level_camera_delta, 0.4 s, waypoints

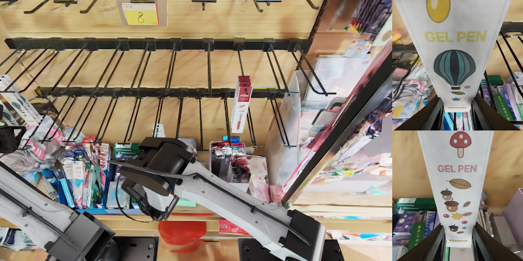R -139 744 416, 2 37 93, 100 -1 -2, 32. L -536 530 419, 2 50 86, 100 0 -2, 32. Camera 1051, -1 79 61, 100 1 0

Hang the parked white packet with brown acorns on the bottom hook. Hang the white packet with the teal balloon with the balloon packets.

R500504511503499501468 L502504512504500499468
